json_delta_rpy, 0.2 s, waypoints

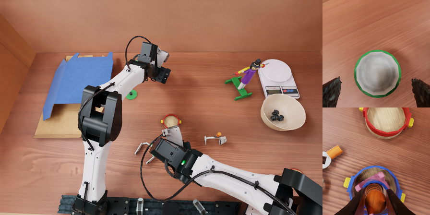R 221 -12 57, 51 9 -85, 28 -96 7, 24. L 575 56 69, 54 -30 -79, -49 -87 0, 78. Camera 49 6 752, 44 5 -90, 3 -100 -4

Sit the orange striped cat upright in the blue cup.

{"right": {"position": {"x": 2.0, "y": 3.5, "z": 6.6}, "rotation": {"roll": 1.0, "pitch": -0.5, "yaw": -0.1}, "grip": 0.40}, "left": {"position": {"x": 10.0, "y": -10.0, "z": -29.6}, "rotation": {"roll": -0.5, "pitch": -0.5, "yaw": -0.5}, "grip": 0.87}}
